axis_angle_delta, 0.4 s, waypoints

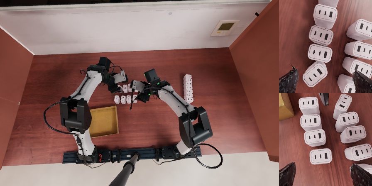R 349 -22 118, 15 57 -81, 97 -26 0, 69. L 410 87 109, 4 -47 -88, -98 -17 5, 69. Camera 49 -18 915, 36 -2 -93, -5 -100 0

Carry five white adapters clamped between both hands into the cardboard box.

right position: -0.5 1.4 -3.3; rotation: 0.23 0.01 0.97 6.8; gripper: 7.0
left position: 0.9 -1.1 -2.0; rotation: 0.15 -0.26 -0.95 7.1; gripper: 6.8
